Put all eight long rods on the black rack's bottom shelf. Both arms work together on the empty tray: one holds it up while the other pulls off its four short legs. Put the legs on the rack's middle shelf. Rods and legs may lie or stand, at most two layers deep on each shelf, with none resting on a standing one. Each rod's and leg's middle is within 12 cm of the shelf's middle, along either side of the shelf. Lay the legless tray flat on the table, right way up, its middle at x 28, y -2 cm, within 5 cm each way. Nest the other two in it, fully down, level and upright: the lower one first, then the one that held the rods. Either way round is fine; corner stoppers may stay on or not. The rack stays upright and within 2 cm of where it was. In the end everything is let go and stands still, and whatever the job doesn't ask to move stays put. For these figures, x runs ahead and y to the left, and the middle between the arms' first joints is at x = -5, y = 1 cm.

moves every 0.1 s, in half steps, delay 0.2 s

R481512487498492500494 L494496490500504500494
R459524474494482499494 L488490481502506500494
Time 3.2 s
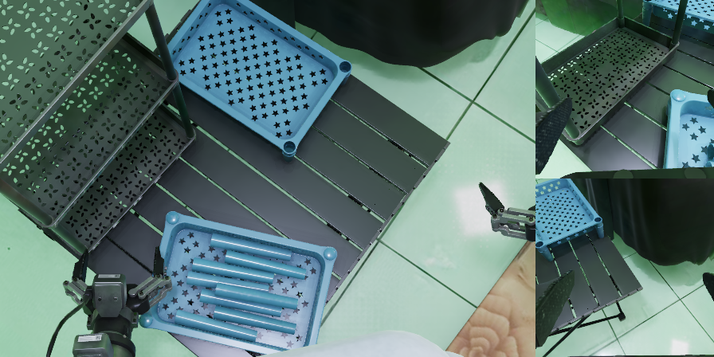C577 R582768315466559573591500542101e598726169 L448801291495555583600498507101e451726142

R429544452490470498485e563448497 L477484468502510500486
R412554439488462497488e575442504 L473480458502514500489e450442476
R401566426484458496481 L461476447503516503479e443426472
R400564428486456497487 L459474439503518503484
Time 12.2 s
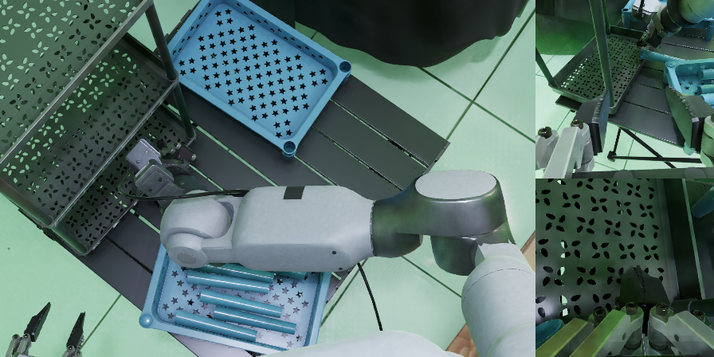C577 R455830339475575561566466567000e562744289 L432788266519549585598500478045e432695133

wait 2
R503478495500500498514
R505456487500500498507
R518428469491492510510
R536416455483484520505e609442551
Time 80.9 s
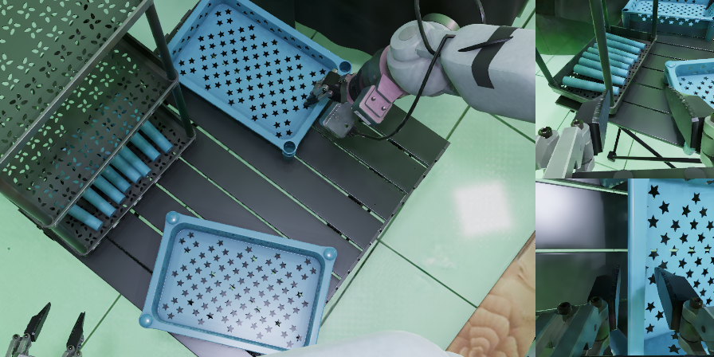C577 R519824352455589510425456549017e604690311 L432788266519549585598500478045e432695133

R502502500500500498489
R502502499500500500489
R500502498500500500489
R502484499
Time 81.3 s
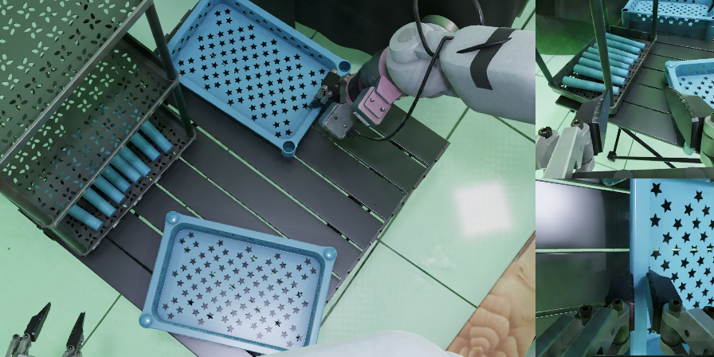C577 R519824352455589510425457549012e604690311 L432788266519549585598500478045e432695133

R502466499
R499436504
R495418503
R493420504
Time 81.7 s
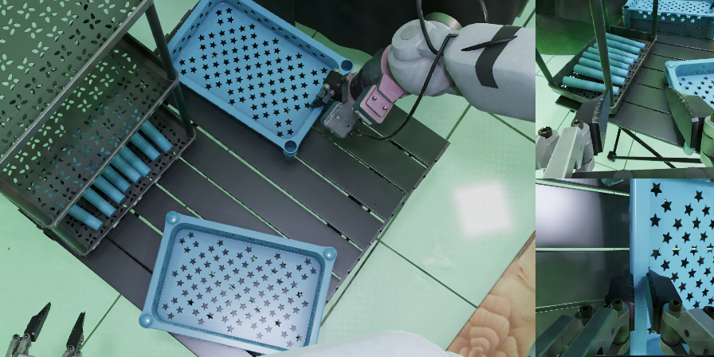C577 R520818351456589510424458550012e606686310 L432788266519549585598500478045e432695133

R493432502
R496462499
R496484501
hold
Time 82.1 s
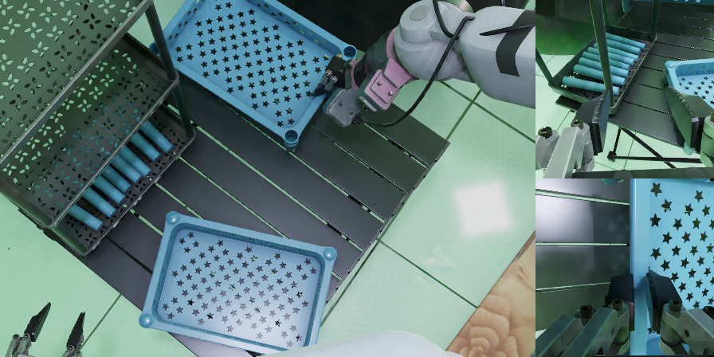C577 R519805352456589510425457549012e610680308 L432788266519549585598500478045e432695133

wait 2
R500480492490506508490 L516482512506506501500
R500460482482512516490 L534462523511510505500
R503432478475518527490 L560432541521516505500
R500416467467522533490 L575412553527520507500
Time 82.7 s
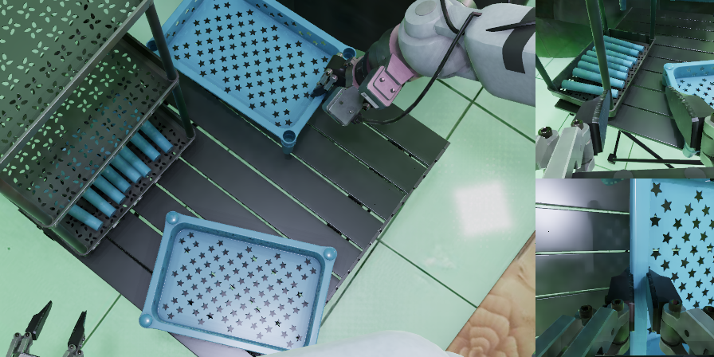C577 R519802350451587506429456556012e614679306 L435785268522547586597502474045e432695133

R502410466465526535490 L586406560531524508500
R500410465465524535490 L592406564533524508500
R501410463465524535490 L595414566532524506500
R501410463463524534490 L598416569532524506500
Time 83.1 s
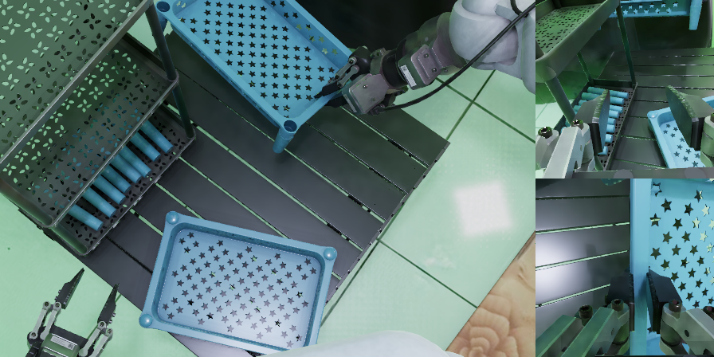C577 R519782341429570495455460580012e626678296 L453767280535529589590516460045e430701136

R501412461463524534490 L600422570533524508500
R501414461465524535490 L604424573535526509500
R503430464470520530490 L606432573534526506500
R502440467475516525490 L606440573534526506500
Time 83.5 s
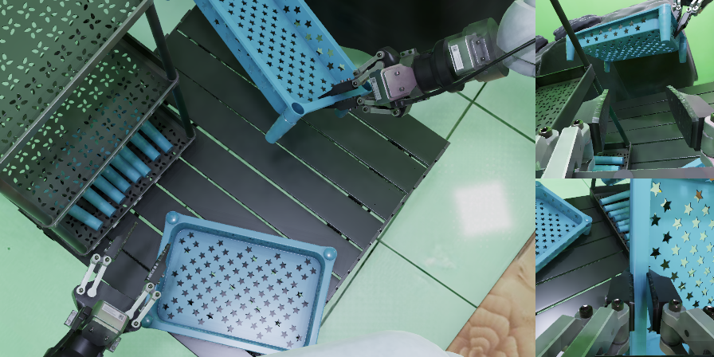C577 R519766335414551493476473593012e634678287 L470754292547514587582529451045e428713142

R500454475481510518490 L593456564528522505500
R498468481486508513490 L579464556524518504500
R498484489492504506490 L558474541517512504500
R499496494 L542480531514510503500
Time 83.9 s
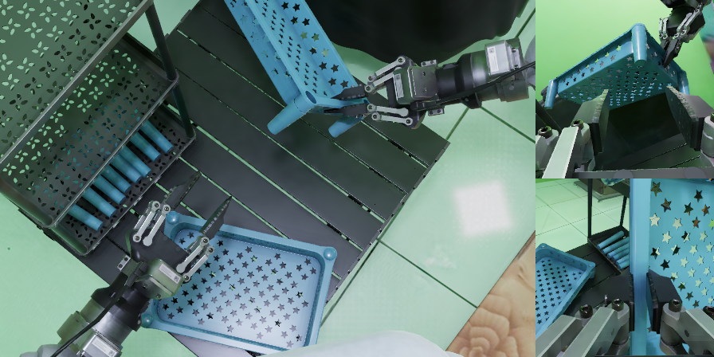C577 R519756330408538495488484598012e639678280 L489745304560500580572543446045e425731156

L523492516506506501500
L506498508
hold
hold
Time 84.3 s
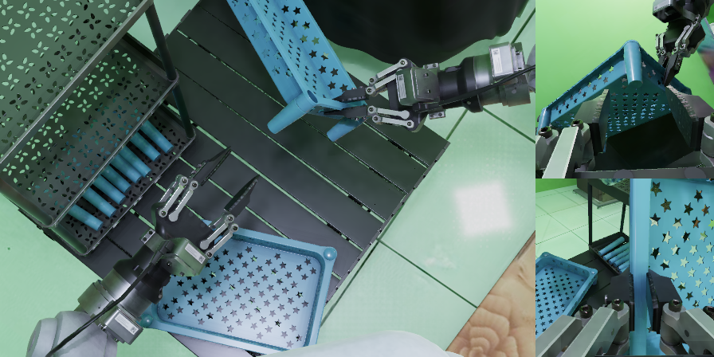C577 R519756329407537495489485598012e639678279 L494742308564496577569547445045e424737163

hold
Le478490507
Le451478515
Le435470521
L505502497e436470526
L505502497e438468528
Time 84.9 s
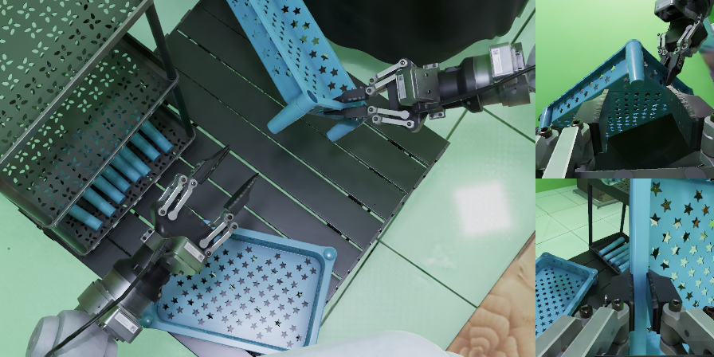C577 R519756329407537495489486598012e639679279 L494742308563496577569547446045e416733166

L503502497e439468530
L503502497e442466533
L505500497e443466538
L504500499e445466540
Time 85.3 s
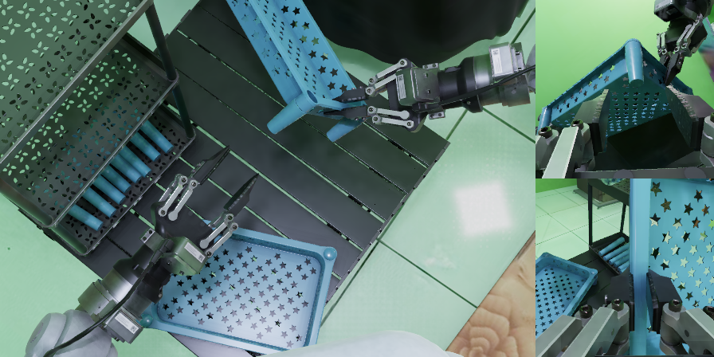C577 R519756329407537495489485598012e639679279 L494742308563496577569547446045e404727172

L504500499e448464543
L503500497e450464543
L503502497e454462546
L505500497e457464549
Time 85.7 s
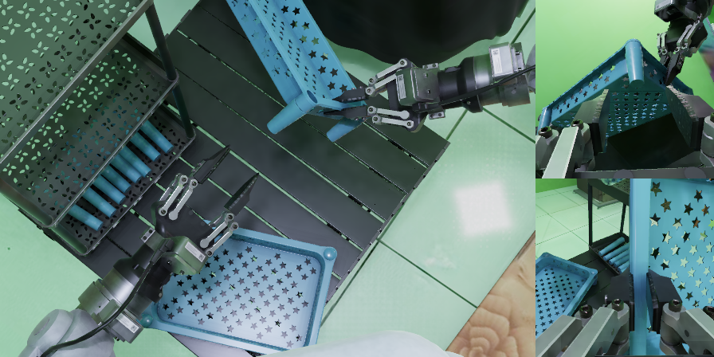C577 R519756329407537495489485598012e639679279 L494742308563496578570547446045e395721179

L505500497e459462552
L503500497
L503500497
hold
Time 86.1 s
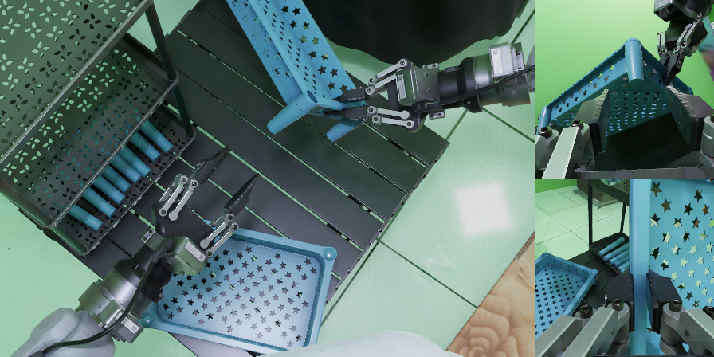C577 R519756329407537495489485598012e639679279 L494742308563497577569547445045e388715187

hold
hold
L513500515
L527500533
L538498548
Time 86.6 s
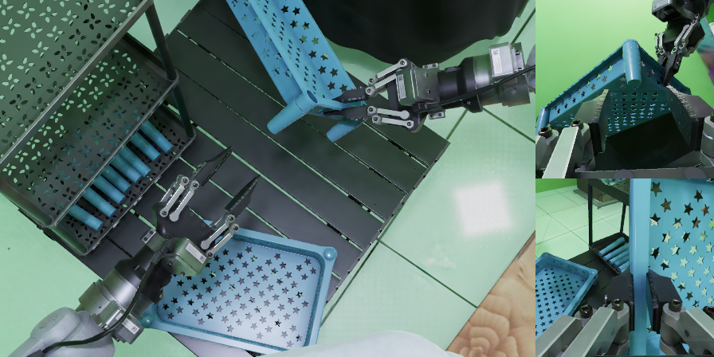C577 R519756329407537495489485598012e639679279 L495743309564497577569547445045e389717189

L541498553500498498500
L536496548
L532496539
L522498528
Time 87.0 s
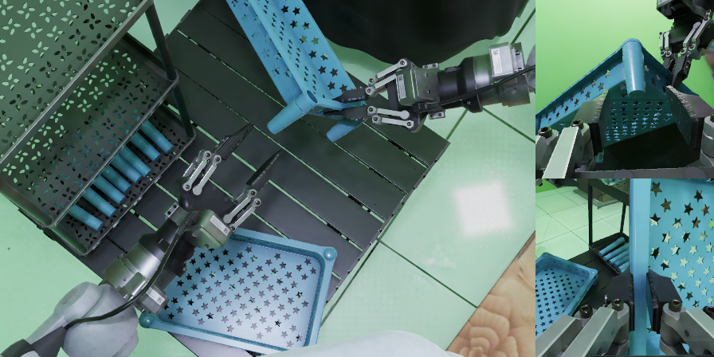C577 R519756329407537495489485598012e639679279 L503742319563497578570547445045e395729194

L516500520
L508502510500500500460
L503500503500500500460
L502502500500500500465
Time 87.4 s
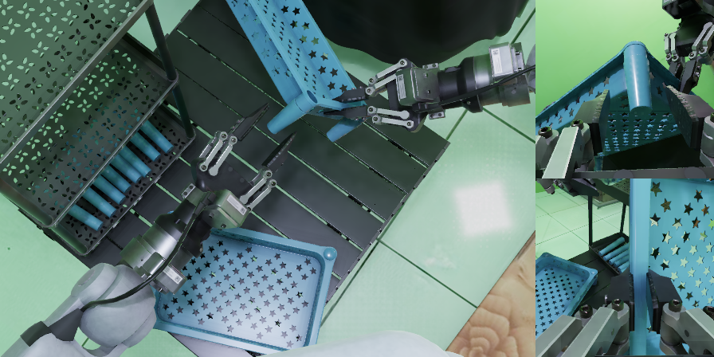C577 R519756329407537495489485598012e639679279 L506742322563496578570547446035e398733196

L502500500500500500483
L502500500500500500483
L502500500500500500483
L497504497
L491508494
L481518487
L471524483
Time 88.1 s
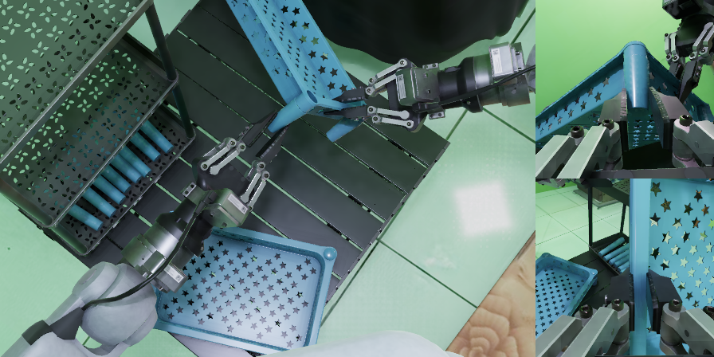C577 R519756329407537494488486598012e639679279 L505743322563495577570546446018e397732196

R501500502 L469526482
L471524485
L482516491
L491510496
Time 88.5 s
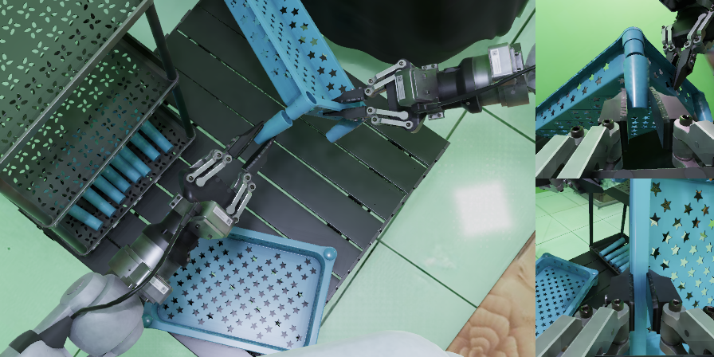C577 R519756329407537494488486598012e639679279 L500746319563495577570547446018e395729194

hold
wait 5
L483502502493490494490
L467504502489480487490
L449506498482466479490
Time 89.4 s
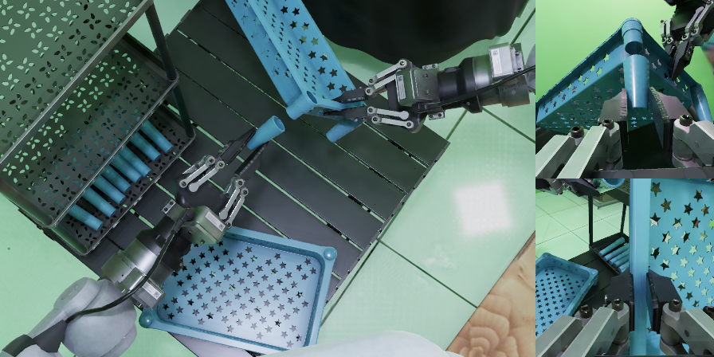C577 R519756329407537495488486598012e639679279 L497747319561496579572545447018e395728191

L435508498478456474490
L431506496477452470490
L431504497477452468490
L425504504477452470490
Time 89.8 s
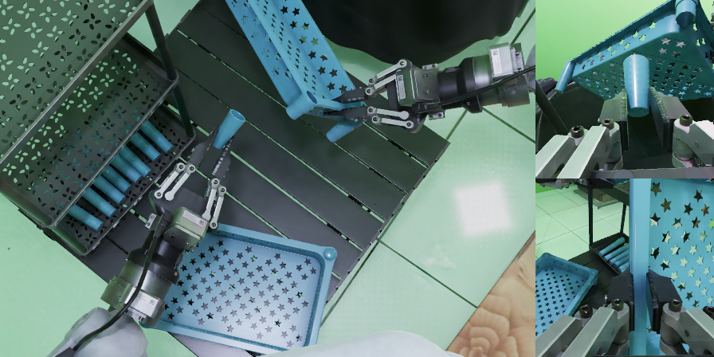C577 R519756329407537495488486598012e639679279 L482750319530502595593522470018e399729183

L419504511476452472490
L404500538477454476490
L394500563478458482490
L388490588482466491490
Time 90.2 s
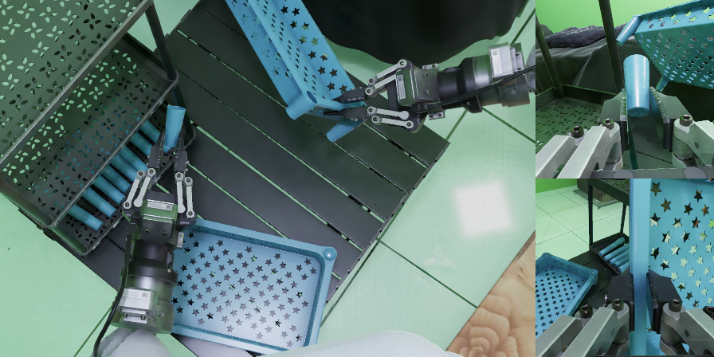C577 R519756329407537495488486598012e639679279 L466753322502516599600503498018e406734180

L392488597483474496490
L405510594480480497490
L422534584474482496490
L452554560472486495490
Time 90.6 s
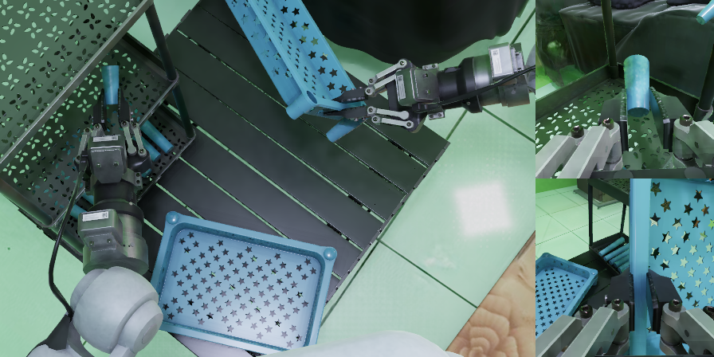C577 R519756329407537495488486598012e639679279 L445755339484532593598499517018e412744190

L475556543477492494490e501516572
L492548525483496496490e483496553
L494532517488498499490
L502516509494500499490
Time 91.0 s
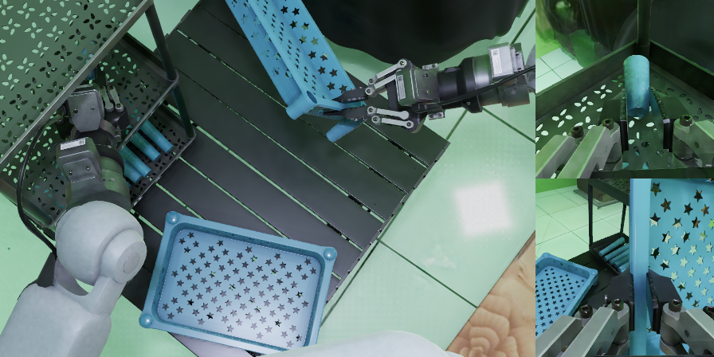C577 R519756329407537495488486598012e639679279 L438767348479549585597500525018e415749202

L503504505e491496510
L504500501e490494506
hold
hold
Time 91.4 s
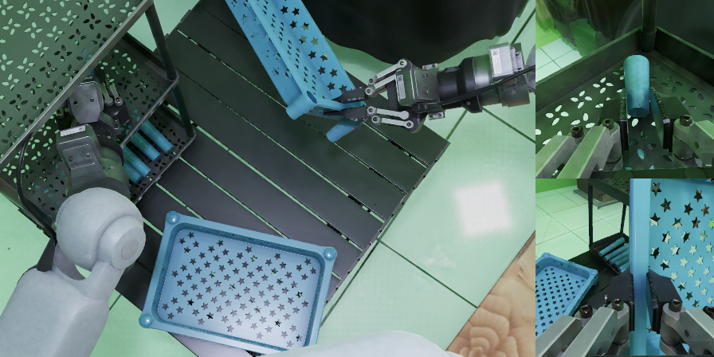C577 R519756329407537495488486598012e639679279 L438769349479551583597500525018e413748206

L504498501
L504498501
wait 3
L502498500500500500515
L502498499500500500515
L504474491510502502513e464474495
L508450485517504504500e452462484
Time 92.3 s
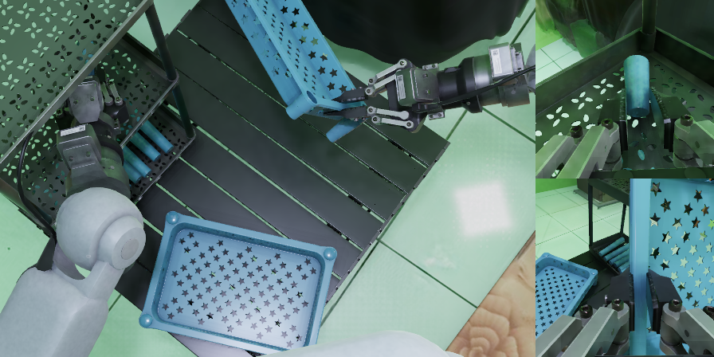C577 R519756329407537495488486598012e639679279 L438768348478550584597500525029e410746205

L528428462529510507500
L552414439537516507500
L585454412530522505507
L604484404522524501507
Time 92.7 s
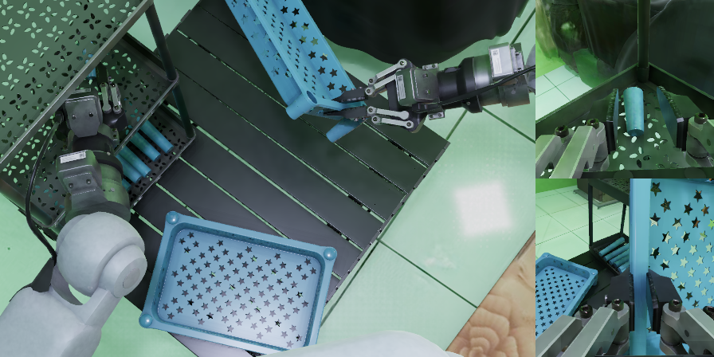C577 R519756329407537495488486598012e639679279 L442754343481531593598500520031e404740199

L618512403516528502510
L619518408517530506506
L625540428518536513506
L628562447518542519500
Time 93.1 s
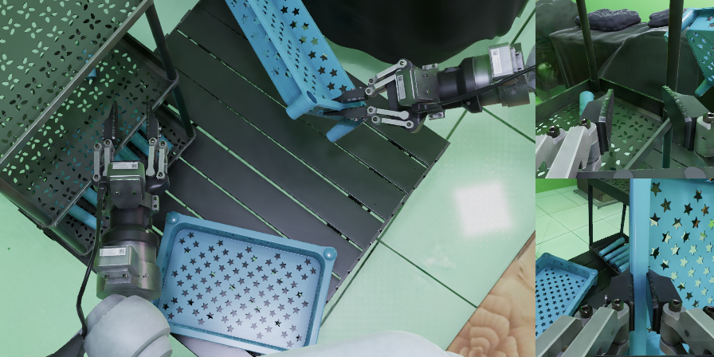C577 R519756329407537495488486598012e639679279 L464749325498513599600502502041e401733187

L621578470519546525500
L617582485518548529500
L609580494519546531500
L608576496522546530500
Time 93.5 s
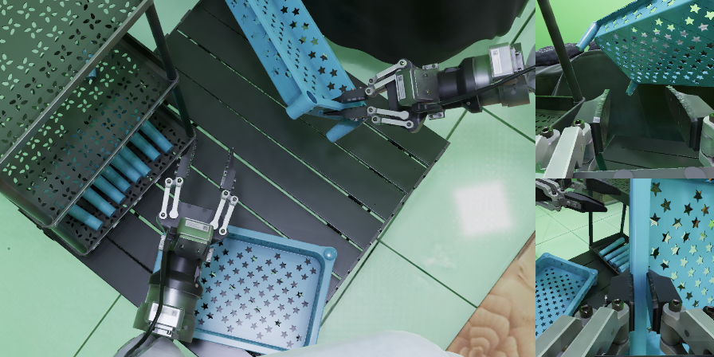C577 R519756329407537495488486598012e639679279 L490761317530501596594520471044e402734188

L594570496519540525500
L579562499515534522500
L560544498510526517500
L543532500507518512500
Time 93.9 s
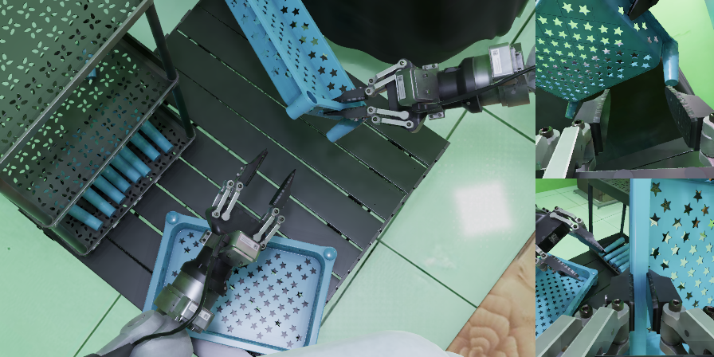C577 R519756329407537495488486598012e639679279 L511775316558496581575543449044e405740198

L522516501505510505500
L508508500
hold
hold
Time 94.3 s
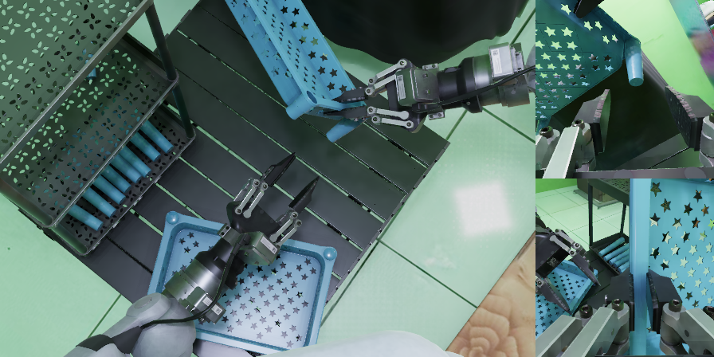C577 R519756329407537495488486598012e639679279 L515778316563496577570547446044e407743202

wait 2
L515500514
L528498529
L538496546
L541496551
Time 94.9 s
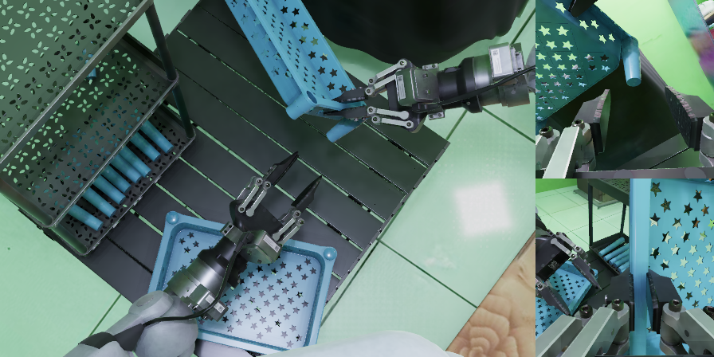C577 R519756329407537495488486598012e639679279 L518778318564496577569547445044e409745204

L536498546
L527498540
L518502527
L514500520
